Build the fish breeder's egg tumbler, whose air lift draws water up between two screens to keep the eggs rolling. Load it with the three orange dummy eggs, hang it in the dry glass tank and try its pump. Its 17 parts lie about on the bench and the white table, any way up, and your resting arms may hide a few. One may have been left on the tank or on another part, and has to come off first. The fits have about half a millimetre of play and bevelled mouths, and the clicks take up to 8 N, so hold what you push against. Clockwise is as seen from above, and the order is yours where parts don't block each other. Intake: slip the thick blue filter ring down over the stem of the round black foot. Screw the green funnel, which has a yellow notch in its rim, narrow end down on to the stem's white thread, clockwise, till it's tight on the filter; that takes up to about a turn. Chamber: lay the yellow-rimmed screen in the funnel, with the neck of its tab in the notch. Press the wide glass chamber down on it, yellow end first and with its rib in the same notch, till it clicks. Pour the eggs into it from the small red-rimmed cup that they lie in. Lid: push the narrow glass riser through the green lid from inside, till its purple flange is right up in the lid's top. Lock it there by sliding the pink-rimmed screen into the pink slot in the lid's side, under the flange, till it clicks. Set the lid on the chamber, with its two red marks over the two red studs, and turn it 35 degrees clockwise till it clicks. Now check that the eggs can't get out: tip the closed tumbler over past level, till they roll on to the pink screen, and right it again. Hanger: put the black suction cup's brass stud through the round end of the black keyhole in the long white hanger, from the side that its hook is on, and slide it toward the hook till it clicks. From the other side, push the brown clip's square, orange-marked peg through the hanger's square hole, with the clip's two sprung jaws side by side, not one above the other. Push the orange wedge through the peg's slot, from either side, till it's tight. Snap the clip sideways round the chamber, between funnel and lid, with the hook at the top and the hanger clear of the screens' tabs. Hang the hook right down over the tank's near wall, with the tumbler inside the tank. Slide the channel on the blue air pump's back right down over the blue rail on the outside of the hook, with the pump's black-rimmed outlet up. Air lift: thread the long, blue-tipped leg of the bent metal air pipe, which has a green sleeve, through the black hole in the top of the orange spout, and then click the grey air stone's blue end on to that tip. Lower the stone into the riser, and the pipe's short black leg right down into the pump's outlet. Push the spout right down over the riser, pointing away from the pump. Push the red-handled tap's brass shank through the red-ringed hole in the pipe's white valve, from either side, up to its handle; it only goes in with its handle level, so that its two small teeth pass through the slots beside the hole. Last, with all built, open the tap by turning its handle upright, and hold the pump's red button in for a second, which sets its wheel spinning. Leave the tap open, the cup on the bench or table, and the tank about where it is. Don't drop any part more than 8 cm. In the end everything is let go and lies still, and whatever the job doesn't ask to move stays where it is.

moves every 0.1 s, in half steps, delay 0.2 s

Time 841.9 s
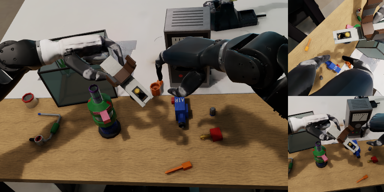C550 R497617350447585501446466577025e569607291 L466613359569539439571475566031e374623333

R517514507
R518514509
R518514509502504495500
R518514509502504495500
R515512508
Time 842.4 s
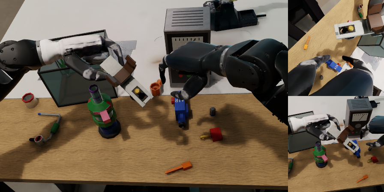C550 R498621352448585501446466577025e569610290 L466613359569539439571475566031e374623333

R514508506
R514502504
R515498503
R515498503
R515498503
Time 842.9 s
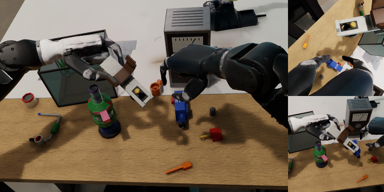C550 R498622352448586502446466577025e569611290 L466613359569539439571475566031e374623333

R514498504
R510500502
R504500500
hold
hold
hold
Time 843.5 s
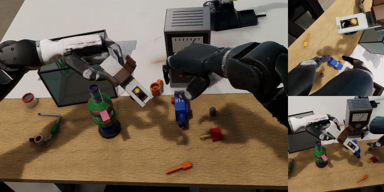C550 R499622353449586503447466578025e569611289 L466613359569539439571475566031e374623333

R501500488497502499500
R501498477496504500500
R503502451490508498500
R508510433487512498500
R506510447490508498500
